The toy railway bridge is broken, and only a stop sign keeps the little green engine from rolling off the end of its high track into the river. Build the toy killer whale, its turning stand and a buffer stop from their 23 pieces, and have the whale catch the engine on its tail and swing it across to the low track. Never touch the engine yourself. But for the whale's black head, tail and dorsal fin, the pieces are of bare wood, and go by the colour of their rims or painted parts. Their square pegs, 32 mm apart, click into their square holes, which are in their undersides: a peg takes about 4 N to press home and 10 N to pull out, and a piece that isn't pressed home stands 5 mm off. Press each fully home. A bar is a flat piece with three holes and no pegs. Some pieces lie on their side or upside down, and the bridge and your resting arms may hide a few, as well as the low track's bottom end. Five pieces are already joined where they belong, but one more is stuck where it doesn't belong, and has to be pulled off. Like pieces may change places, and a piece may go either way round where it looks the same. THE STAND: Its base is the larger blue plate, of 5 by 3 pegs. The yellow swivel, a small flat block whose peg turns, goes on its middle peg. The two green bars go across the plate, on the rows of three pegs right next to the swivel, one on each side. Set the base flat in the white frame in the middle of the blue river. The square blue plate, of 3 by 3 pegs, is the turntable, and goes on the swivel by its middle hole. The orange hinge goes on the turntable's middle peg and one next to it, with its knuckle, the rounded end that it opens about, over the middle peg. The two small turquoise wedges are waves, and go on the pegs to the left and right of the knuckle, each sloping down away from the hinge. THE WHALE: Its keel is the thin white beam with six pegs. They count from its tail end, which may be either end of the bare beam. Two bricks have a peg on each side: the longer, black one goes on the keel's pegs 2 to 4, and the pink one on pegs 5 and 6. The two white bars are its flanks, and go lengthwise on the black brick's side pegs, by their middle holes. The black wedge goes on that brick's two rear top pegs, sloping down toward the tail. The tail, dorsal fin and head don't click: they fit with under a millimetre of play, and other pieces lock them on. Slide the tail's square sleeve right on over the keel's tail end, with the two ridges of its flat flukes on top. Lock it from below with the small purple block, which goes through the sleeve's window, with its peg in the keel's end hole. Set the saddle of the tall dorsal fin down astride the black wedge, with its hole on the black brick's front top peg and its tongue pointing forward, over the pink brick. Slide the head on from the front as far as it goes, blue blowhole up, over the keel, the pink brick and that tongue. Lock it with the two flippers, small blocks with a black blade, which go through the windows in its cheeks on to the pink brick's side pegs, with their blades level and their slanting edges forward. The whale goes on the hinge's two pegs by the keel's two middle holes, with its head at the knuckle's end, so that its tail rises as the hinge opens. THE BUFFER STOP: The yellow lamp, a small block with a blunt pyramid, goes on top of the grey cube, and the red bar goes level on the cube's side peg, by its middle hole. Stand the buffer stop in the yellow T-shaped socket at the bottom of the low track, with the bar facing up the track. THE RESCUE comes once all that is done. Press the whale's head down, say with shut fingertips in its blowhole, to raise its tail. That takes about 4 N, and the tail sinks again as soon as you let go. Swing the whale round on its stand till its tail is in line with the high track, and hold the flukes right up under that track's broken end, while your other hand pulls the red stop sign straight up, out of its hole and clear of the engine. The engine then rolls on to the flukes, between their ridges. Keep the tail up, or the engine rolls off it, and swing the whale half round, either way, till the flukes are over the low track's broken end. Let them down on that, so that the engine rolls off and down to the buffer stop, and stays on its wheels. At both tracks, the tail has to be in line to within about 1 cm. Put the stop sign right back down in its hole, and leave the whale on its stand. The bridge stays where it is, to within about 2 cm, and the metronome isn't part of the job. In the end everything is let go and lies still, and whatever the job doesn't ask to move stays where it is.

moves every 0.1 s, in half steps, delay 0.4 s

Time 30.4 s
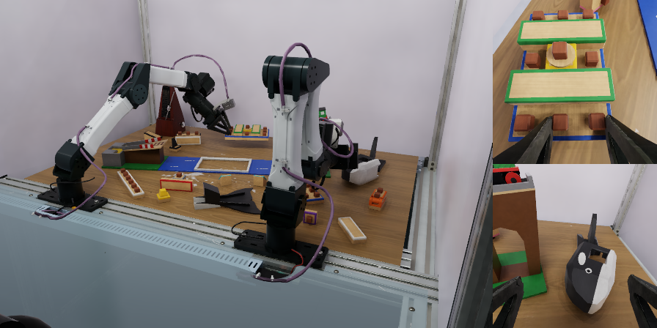C521 R565595524550516585587486452089 L483607610571571497494502400045

L457480375510504493490
L456498376510502493490
L460508392507500493490
L466514403506498494490
L476522427507498496490
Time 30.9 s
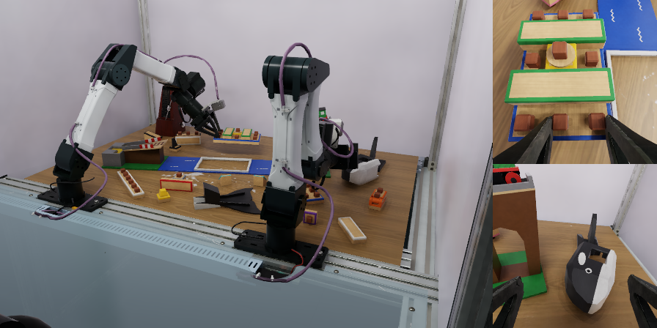C521 R565595524550516585587486452089 L473603589569572492491497400045

L482532444507498496490
L493542473506496497490
L499550496506494500490
L504536513504494501490
L506524517504494501490
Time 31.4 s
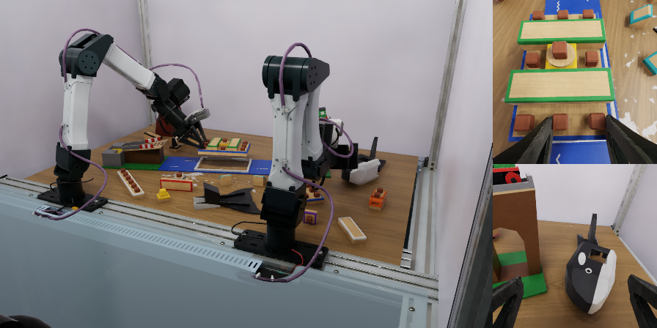C521 R565595524550516585587486452089 L464605564570570490488498401045

L504520516
L500524511500496506490
L499526507497496506490
L499526507497496506490
L499526507497496506490
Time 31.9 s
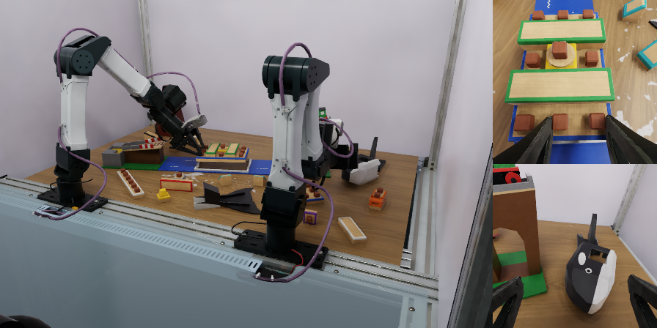C521 R565595524550516585587486452089 L463609561572569492488502401045

L499524504497496506490
L497516503497498506490
L499506501
hold
hold
